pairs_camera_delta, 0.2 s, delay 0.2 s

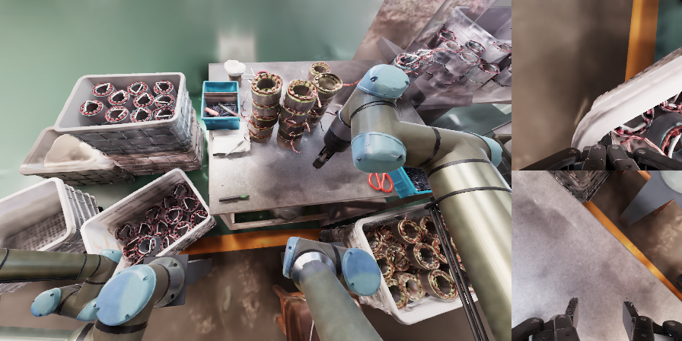R 226 -35 597, -5 42 91, -65 68 -35, 48. L -724 577 857, -6 42 91, -17 -90 40, 0. Camera 1496, 5 -43 -90

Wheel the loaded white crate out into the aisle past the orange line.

R: position x=+0 y=+0 z=+0 grip=+1 | L: position x=+14 y=+15 z=-4 rotation rx=-0.4 ry=+0.3 rz=-0.1
